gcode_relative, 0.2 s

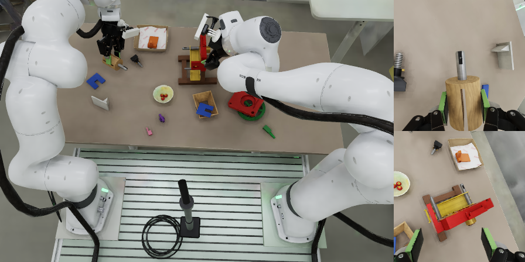R 467 -40 216, 40 45 -80, 91 -32 28, 88. L 513 345 76, -58 4 -81, -73 42 54, 52. Camera -204 -17 1076, 38 0 -92, 4 -100 1

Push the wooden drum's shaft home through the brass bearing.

T1 G91 G1 X-8.1 Y-0.3 Z1.4 A-1.7 B-2.4 C-0.2 S87.6
T2 G91 G1 X1.8 Y-22.0 Z5.5 A-1.0 B-2.6 C2.7 S11.1
